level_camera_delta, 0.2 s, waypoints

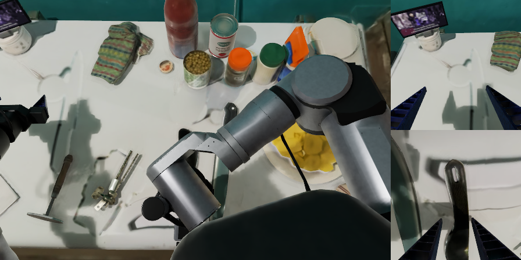R -24 774 75, 0 100 1, -100 0 4, 51. L -413 657 280, -5 57 82, 100 3 4, 103. Camera 788, 0 96 29, 100 0 0

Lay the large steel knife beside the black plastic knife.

R500500500500500500501
